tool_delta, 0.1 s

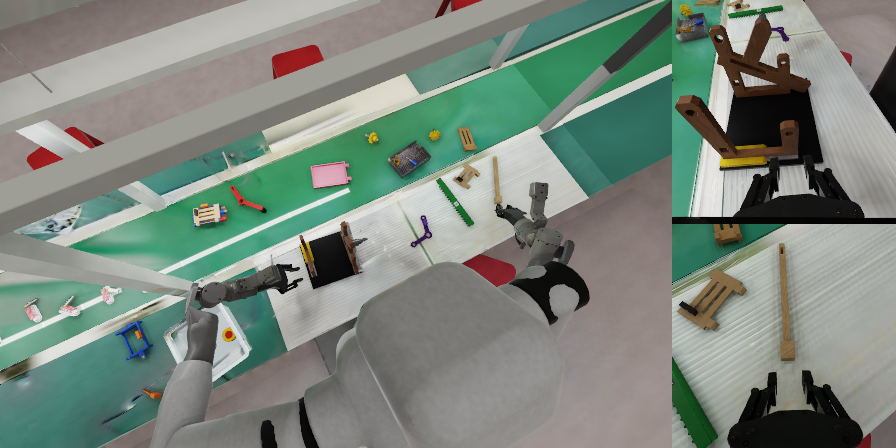R 592 968 357, 7 72 69, 99 0 -10, 28. L -118 931 118, 82 50 28, 32 0 -95, 28. Camera 1014, 0 96 29, 100 0 0

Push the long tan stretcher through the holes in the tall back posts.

R500500510500500500499 L500500500500500500499
